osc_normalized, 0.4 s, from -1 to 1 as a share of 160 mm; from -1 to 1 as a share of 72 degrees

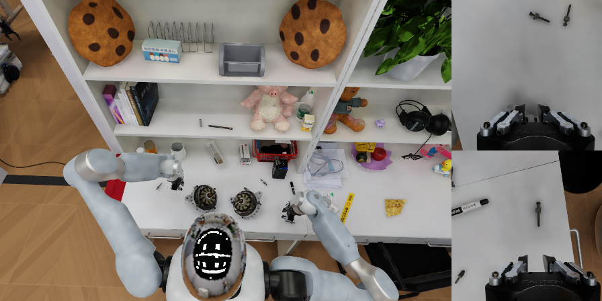R 370 -294 89, 19 19 -96, -97 19 -16, 25. L 463 217 138, 15 -9 -98, 98 -15 17, 21. Camera -143 -26 1368, 57 2 -82, 5 -100 1

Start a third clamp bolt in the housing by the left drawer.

[0.026, 0.198, 0.165, 0.112, -0.085, -0.009, 0.49, 0.256, 0.243, -0.085, 0.218, -0.013, -0.047, 0.60]
